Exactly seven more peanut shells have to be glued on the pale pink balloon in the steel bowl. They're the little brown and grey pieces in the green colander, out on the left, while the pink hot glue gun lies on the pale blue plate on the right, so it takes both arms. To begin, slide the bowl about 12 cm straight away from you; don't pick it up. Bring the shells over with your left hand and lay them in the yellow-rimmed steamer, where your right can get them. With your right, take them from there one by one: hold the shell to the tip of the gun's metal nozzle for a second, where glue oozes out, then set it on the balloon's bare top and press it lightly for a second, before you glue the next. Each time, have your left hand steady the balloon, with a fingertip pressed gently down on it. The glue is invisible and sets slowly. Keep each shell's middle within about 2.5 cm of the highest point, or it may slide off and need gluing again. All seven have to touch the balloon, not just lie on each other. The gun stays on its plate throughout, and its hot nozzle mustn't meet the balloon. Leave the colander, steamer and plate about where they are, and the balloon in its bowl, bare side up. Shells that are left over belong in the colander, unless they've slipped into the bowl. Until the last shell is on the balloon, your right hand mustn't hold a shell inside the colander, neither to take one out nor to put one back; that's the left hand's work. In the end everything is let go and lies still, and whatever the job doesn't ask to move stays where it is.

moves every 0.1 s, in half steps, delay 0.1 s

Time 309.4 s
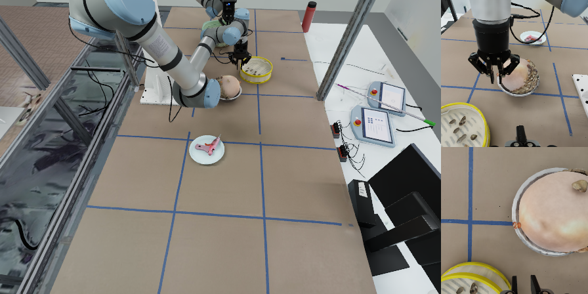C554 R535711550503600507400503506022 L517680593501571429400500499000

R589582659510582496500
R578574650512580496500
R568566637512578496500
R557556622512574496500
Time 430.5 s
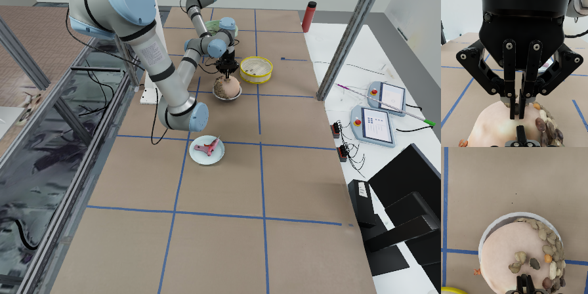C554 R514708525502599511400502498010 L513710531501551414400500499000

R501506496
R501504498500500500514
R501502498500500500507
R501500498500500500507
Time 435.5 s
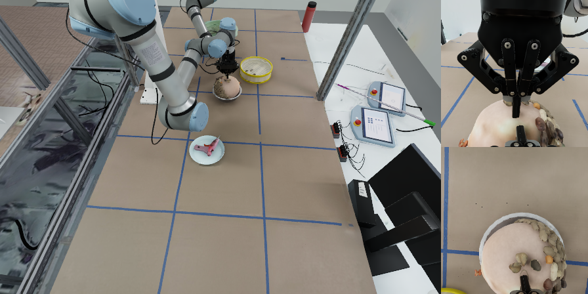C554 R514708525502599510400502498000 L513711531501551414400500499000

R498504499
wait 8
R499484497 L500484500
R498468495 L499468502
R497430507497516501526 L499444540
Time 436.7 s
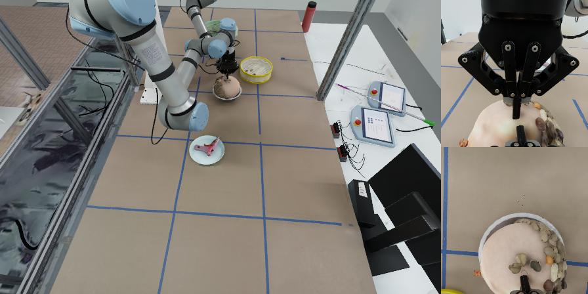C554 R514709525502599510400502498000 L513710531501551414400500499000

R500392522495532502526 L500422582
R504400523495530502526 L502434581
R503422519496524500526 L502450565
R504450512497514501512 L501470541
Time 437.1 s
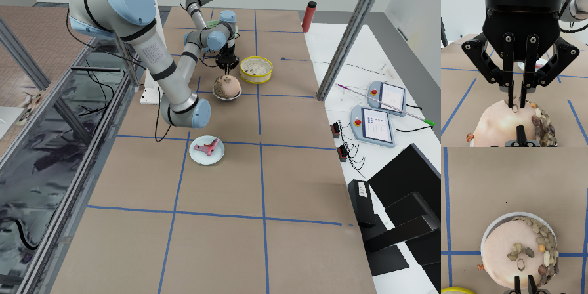C554 R514700526502600508400501507021 L512703537501551414400500499000

R504470506500508500500 L502482522
R503480503 L501490513
R504486501 L501494507
R502490501
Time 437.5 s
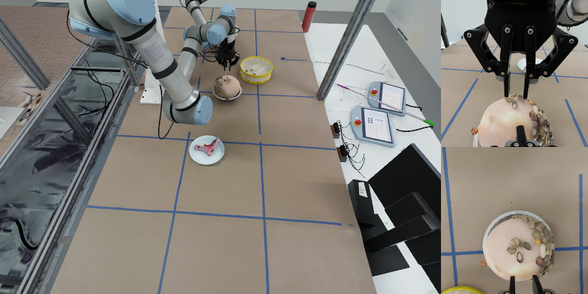C554 R514696527502600507401501511027 L512701541501551414400500499000

R502494501
L501502496
L500502496
L500502496
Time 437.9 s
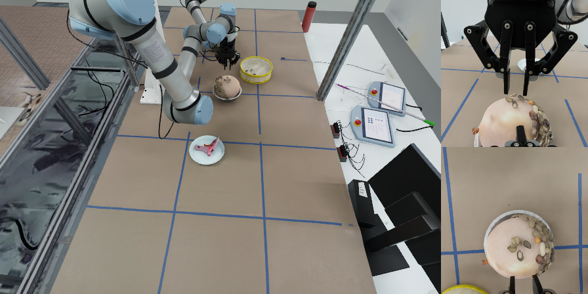C554 R514695527502600507401501512027 L512700542501551414400500499000

L500502496
hold
hold
hold
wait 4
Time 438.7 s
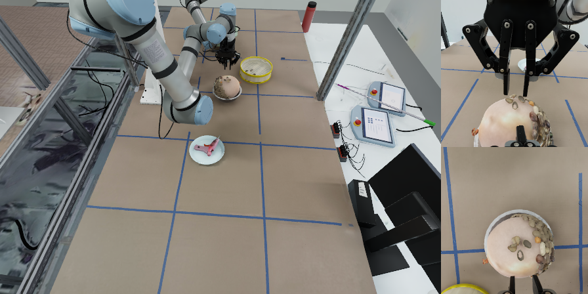C554 R514695527502600507401501512027 L512700541501551414400500499000

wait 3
L511488537
L534456626
L549412737
L545416721
L533386785
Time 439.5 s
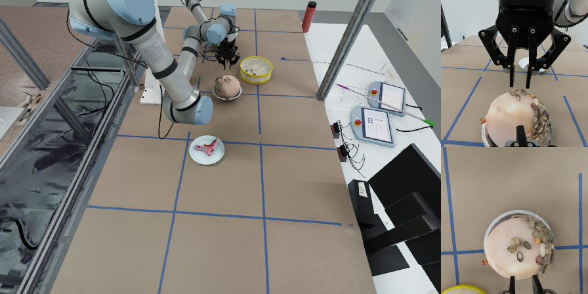C554 R514695527502600507401501512027 L516696554500551414400500499000

L517410716
L499396739
L488406708
L487428656
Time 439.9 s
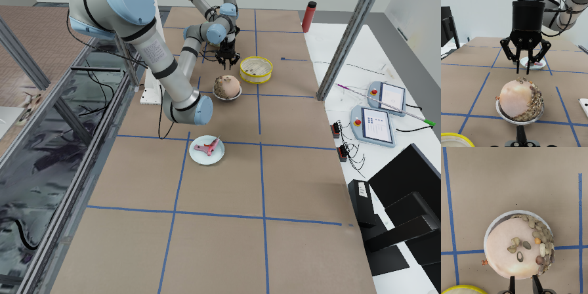C554 R514695527502600507401501512027 L518683586500551414400500499000

L489452603
L492472557
L497486529
L500494511
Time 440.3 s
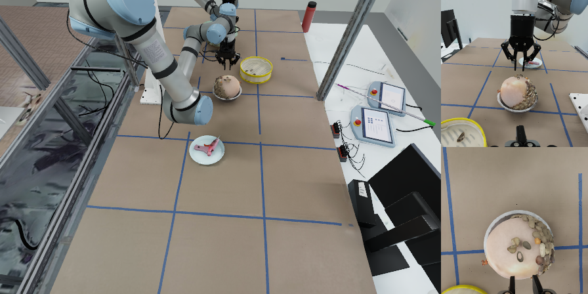C554 R514695527502600507401501512027 L517678599501551414400500499000

hold
L501502492
L503504488
L503504488
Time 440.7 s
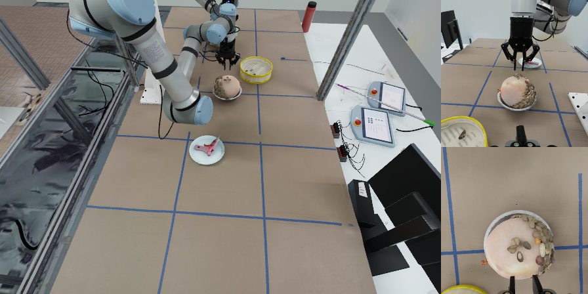C554 R514695527502600507401501512027 L517677601501551414400500499000

L502506490
R504502506 L500506494
R513510516500508500500 L499504497
R526522536500516500500
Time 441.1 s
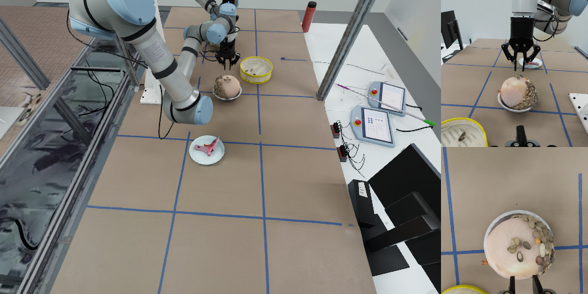C554 R514695527502600507401501512027 L517677599501551414400500499000

R544538556499528502500
R560552580497538501500
R574566601497548501500
R585576616497558501500
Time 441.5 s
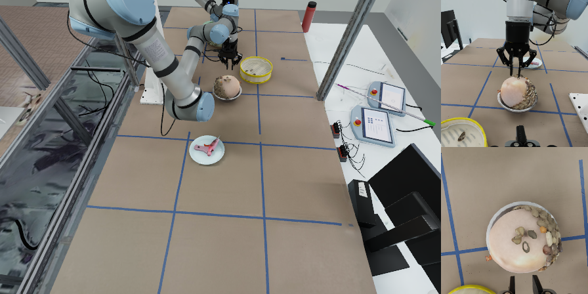C554 R520700535502600507403501524027 L517677599501551414400500499000

R592584630499566502500
R596590636499572502500
R597592640499578502500
R596590637499582502500
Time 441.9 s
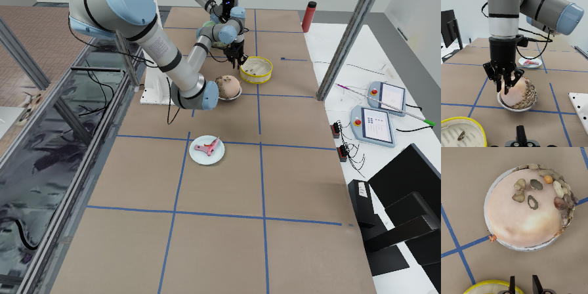C554 R530709548503600505411500546027 L517677599501551414400500499000

R591586633499584502500
R584580624499584502500
R575574614499584502500
R565566601499580502500
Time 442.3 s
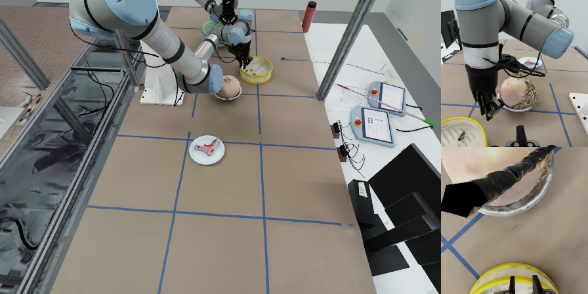C554 R541719564504600504432500574027 L517677599501551414400500499000

R555556589499576502500
R545548576500570500500
R536538562500564500500
R526530549500554500500
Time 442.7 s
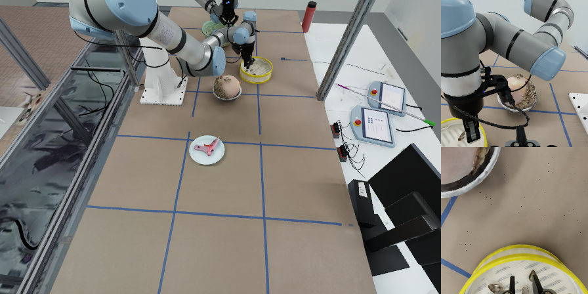C554 R549727576505600502462500593027 L517677599501551414400500499000

R519522538500544500500
R511516526500532500500
R506510517500520500500
R503506510500512500500
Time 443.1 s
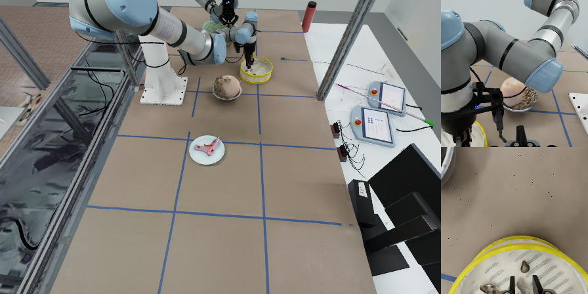C554 R551730580505600501479500598027 L517677599501551414400500499000

R500502506
hold
hold
hold
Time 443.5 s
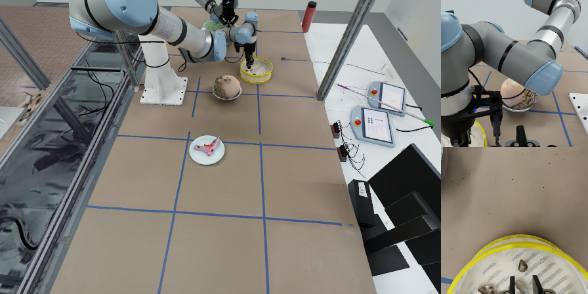C554 R552730581505600501482500598027 L517677599501551414400500499000

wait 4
R498506499500502500500
R498510499500506500500
R496512499500508500500
R496516499500510500500
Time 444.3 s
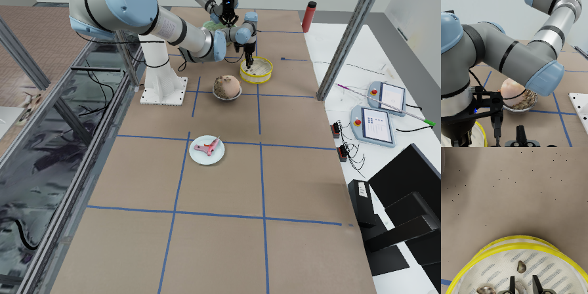C554 R551731581505600501483500599027 L517677599501551414400500499000

R496516499500510500500
R496516499500510500500
R496512499500508500500
R498512499
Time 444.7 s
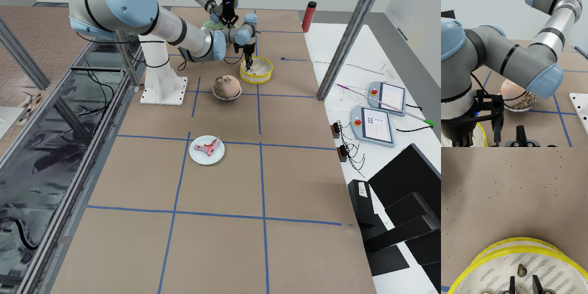C554 R551732581505600501487500599027 L517677599501551414400500499000

R498510499
R500512500
R500510500
R500510500
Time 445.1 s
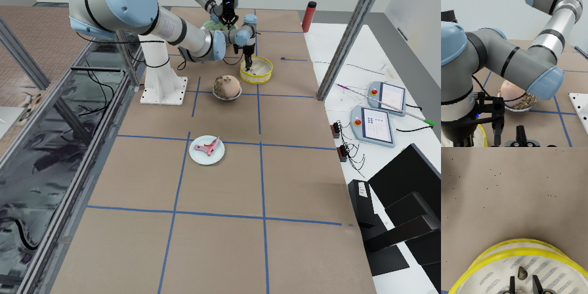C554 R550734581505600501488500599027 L517677599501551414400500499000

R500510500
R500508500
R500508500
R500508500
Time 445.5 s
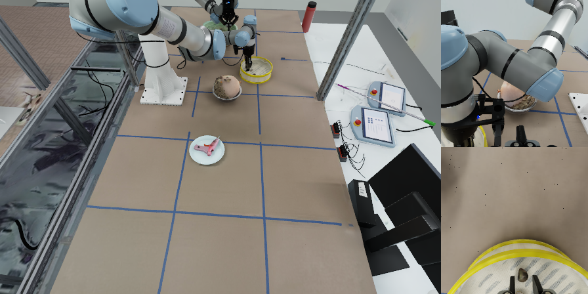C554 R550735581505600501488500599027 L517677599501551414400500499000

R500508500
R500508500
R500506500
R500506500
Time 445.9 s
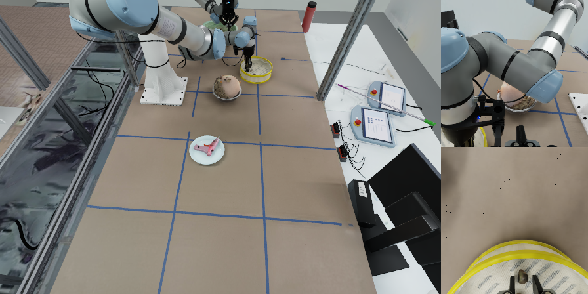C554 R550736581505600501488500599027 L517677599501551414400500499000

R500506500
R500506500
R500506500
R500506500
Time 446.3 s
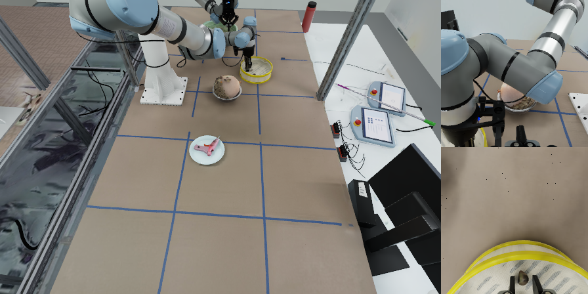C554 R550736581505600501488500599027 L517677599501551414400500499000

R500506500
hold
hold
hold
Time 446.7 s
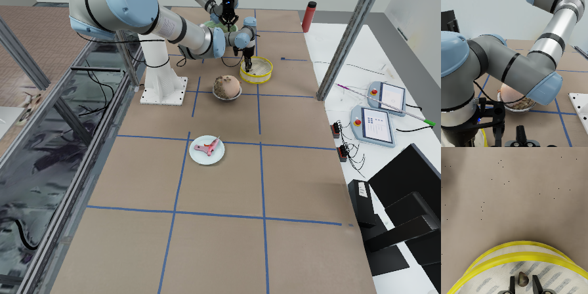C554 R550737581505600501488500599027 L517677599501551414400500499000

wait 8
R500502500
hold
hold
hold
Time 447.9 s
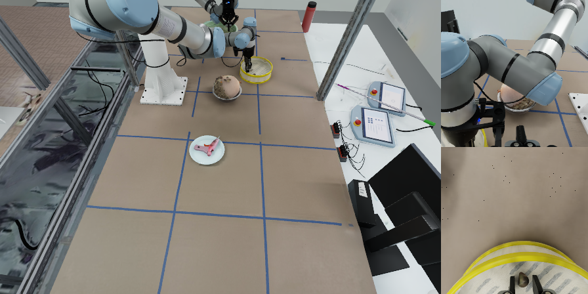C554 R550737581505600501489500599027 L517677599501551414400500499000

hold
hold
hold
R500502500
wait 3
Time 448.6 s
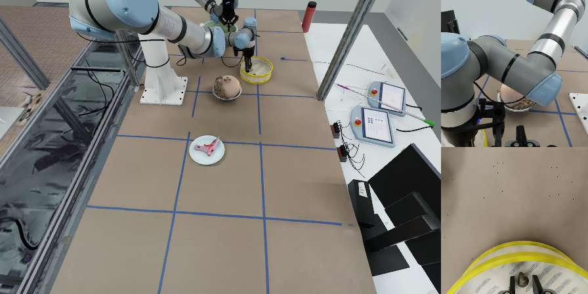C554 R550737581505600501488500599027 L517677599501551414400500499000

hold
R501500498
R499500497
R499500497
R499500497
R499500497500500500473
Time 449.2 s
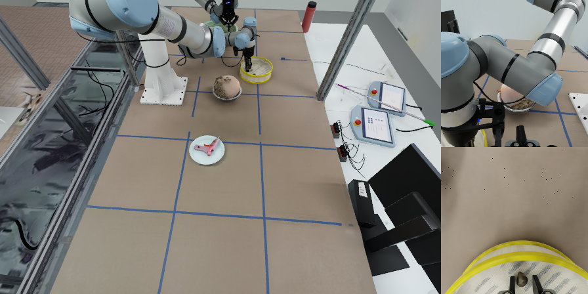C554 R550737581505600501488500599027 L517677599501551414400500499000

R500504496500500500473
R500502496500500500473
hold
R501500498500500500488
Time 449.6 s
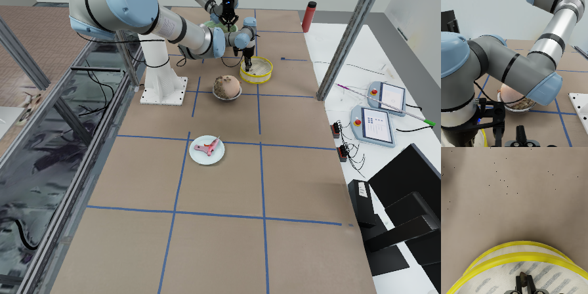C554 R550737581505600501488500599012 L517677599501551414400500499000

R500500500500500500488
R500500500498500499488
hold
hold
hold
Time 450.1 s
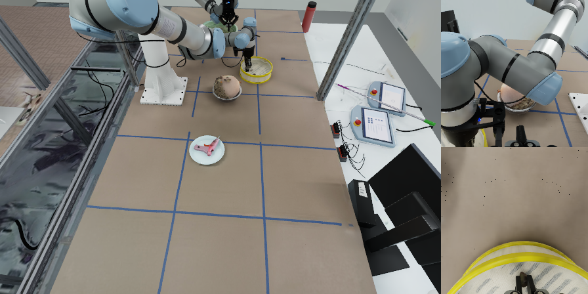C554 R550737581505600501488500599012 L517677599501551414400500499000

hold
R500470500
R500442500
R494408483502492501490
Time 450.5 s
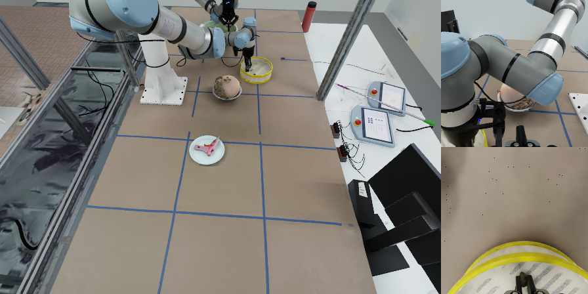C554 R550736581505600500488501599012 L517677599501551414400500499000

R490382461502484501490
R482376426501470503490
R471378400499458502490
R464384380499450502490
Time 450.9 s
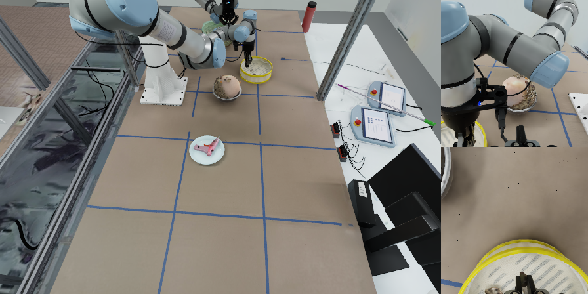C554 R549725577505600500482501598012 L517677599501551414400500499000

R460388368499446502490
R458390363499444502490
R457392360499442502490
R455394359499442502490
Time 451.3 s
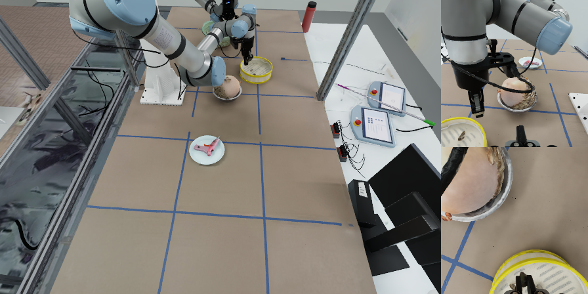C554 R544712562504600501461501592012 L517677599501551414400500499000

R455394359499442504490
R455394359499442504490
R455396359499442504490
R468420392499456502490
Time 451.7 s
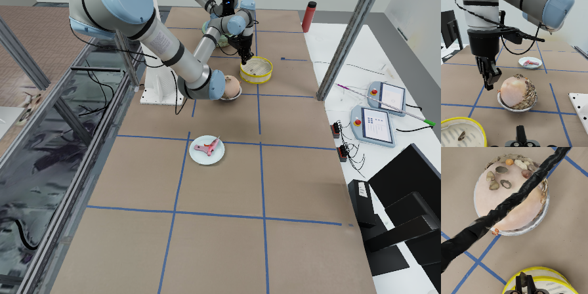C554 R539699546502600500440501580012 L517677599501551414400500499000

R478444426500470500490
R489466459500482500490
R496482479500492500490
R499490491
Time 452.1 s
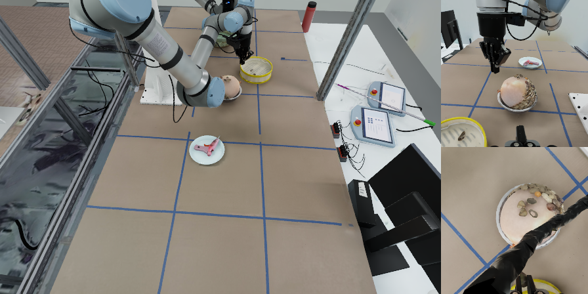C554 R535692535501600500428501570012 L517677599501551414400500499000

R500492496
R501494498
hold
hold
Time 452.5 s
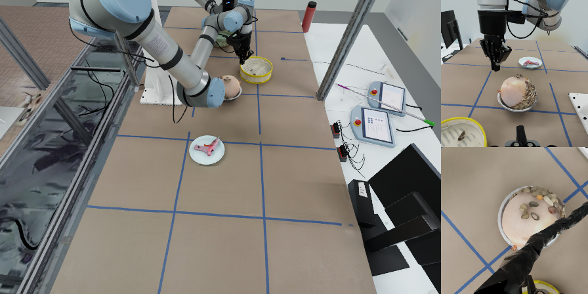C554 R535691534501600500428501569012 L517677599501551414400500499000

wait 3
R500510494
R498532467500496500490
R494566429500492500490
R487602381500488500490
